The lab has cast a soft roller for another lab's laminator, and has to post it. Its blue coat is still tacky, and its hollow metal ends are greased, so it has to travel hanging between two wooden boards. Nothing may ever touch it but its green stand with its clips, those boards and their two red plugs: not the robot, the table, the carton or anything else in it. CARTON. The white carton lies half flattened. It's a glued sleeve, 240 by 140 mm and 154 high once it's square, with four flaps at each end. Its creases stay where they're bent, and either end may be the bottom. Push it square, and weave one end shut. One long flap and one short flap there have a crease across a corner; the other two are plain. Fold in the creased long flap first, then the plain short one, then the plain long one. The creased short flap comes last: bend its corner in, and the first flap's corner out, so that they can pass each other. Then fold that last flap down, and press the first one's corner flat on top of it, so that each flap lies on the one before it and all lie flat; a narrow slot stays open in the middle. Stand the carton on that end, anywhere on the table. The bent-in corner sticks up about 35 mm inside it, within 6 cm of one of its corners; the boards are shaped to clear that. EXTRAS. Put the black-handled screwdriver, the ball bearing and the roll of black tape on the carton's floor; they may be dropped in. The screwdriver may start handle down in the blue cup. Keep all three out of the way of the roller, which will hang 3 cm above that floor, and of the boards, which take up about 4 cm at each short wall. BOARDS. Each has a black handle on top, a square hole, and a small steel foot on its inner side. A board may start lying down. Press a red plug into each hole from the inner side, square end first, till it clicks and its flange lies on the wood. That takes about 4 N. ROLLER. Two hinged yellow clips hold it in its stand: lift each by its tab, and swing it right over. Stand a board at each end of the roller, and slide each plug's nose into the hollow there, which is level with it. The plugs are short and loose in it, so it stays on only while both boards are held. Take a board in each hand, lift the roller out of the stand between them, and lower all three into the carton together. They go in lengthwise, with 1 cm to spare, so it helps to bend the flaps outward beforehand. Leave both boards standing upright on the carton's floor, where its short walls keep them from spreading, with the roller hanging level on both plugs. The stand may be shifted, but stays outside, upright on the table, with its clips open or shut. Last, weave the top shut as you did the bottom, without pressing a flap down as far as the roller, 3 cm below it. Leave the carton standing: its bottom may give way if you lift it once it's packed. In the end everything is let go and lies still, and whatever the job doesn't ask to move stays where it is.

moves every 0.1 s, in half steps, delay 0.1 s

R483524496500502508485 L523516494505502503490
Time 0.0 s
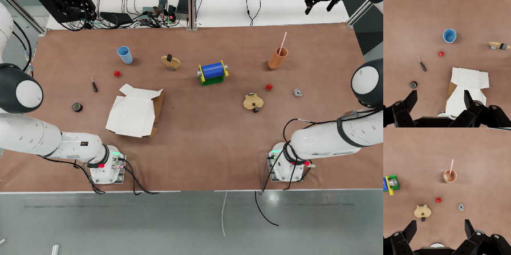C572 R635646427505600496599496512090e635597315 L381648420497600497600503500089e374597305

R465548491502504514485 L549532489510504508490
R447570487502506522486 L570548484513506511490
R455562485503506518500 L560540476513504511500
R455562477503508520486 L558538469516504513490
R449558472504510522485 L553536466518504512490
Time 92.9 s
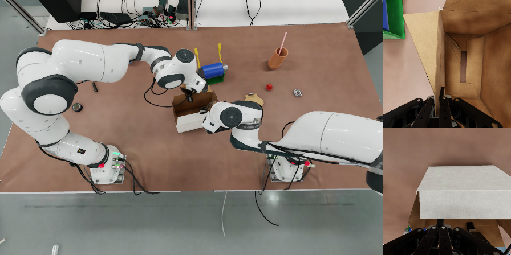C572 R521712344487587547403499475001e623599267 L494726366501600500525500403004e397605319

R531504436 L486512495
R536500441 L488510495
R536496462506504499499 L488510495
R534492481506504499499 L486510495
R529486524504504499499 L488510495
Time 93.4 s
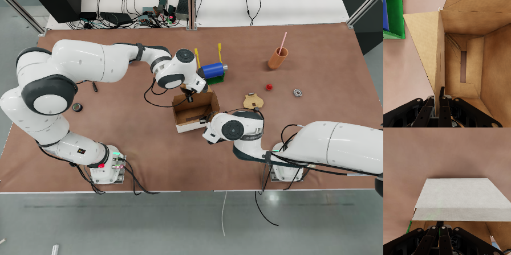C572 R522714334486587547404499473001e626600264 L494726366501600500525500403004e397605319

R526484559 L486510495
R521484567 L488510495
R518484584 L488510495
R509484591 L488510495
R503488578 L488510495
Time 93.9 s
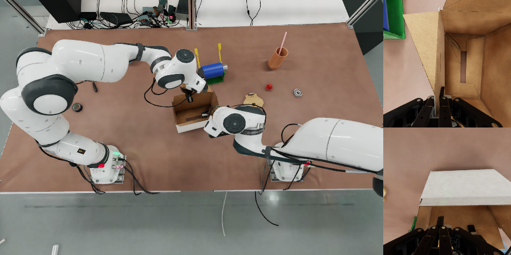C572 R525712345488586549403499477001e626600265 L494726366501600500525500403004e397605319

R517492572 L488510495
R532494566498494499499 L486510495
R546498550498494499499 L488510495
R557504535500494498499 L488510495
R562512517500494498499 L486510495
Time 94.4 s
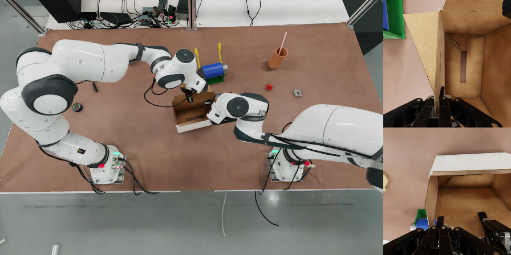C572 R529710358488586549402499478001e625598269 L494726366501600500525500403004e397605319

R566514506500494498499 L488510495
R553508499501494498499 L488510495
R539500498502494500499 L488510495
R503498495504496499499 L488510495
R473500492504496499499 L488510495
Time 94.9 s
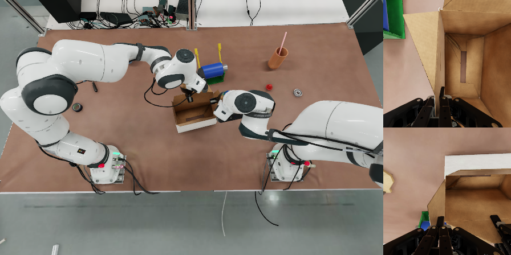C572 R535713359488587547403499477001e625598270 L494726366501600500525500403004e397605319

R459512492504496499499 L488510495499500502518
R450526496 L488510495499500502518
R463542501 L488510495499500502518
R479556505 L489508497499500502507
R489544507 L489508497
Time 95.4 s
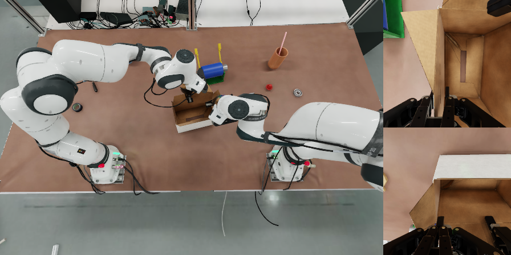C572 R529717358488586550403501475001e620598272 L494726365501600500525500403021e397605319

R495542505 L489494497
R497536503 L489482497
R498534500 L489472497
R500526500 L489472497
R500516500 L489464497
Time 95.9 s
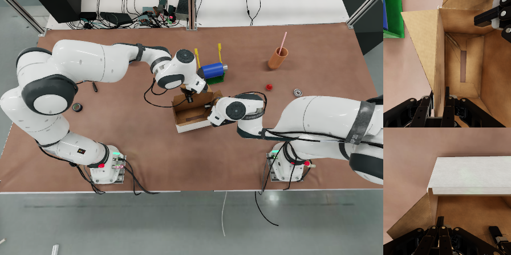C572 R529725359487586549403500475001e615598277 L494726365501600500525500403022e397605319

R500506500 L489458497
L489452497
L491446498
L493442498
L493440498
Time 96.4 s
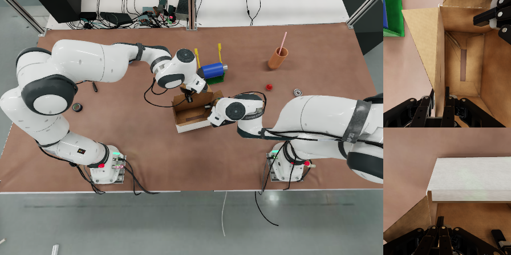C572 R529725359487586549403500475001e615598278 L493725366500600500525500403022e397605319

L495444497500502500478
L495450495500502500478
L495454495500502500479
L495458495498502500495
L495460495
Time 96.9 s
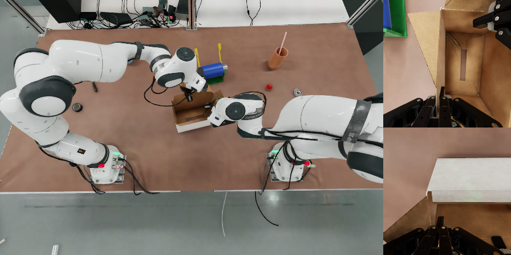C572 R528725358487587548403500475001e615598278 L493723366500600501526501403004e397605317

L495460495
L495460495
L495460495
L495460495
L495462497
L496470499
L496482501
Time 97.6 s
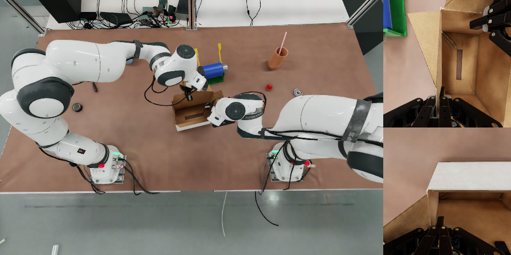C572 R528725358487587548403500475001e615598278 L493719365499600500525500403004e396604316

L496496501
L498506500
L498510500
L500512500
L500512500
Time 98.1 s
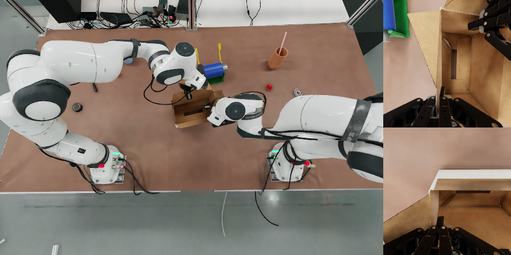C572 R528725358487587548403500475001e615598278 L493717365499600500525500403004e395603314

L500512500
L500512500
L500512500
L500512500
L500512500
L500512500
L500512500
L500510500
L501510498
L503506497
L504504499
L504504499
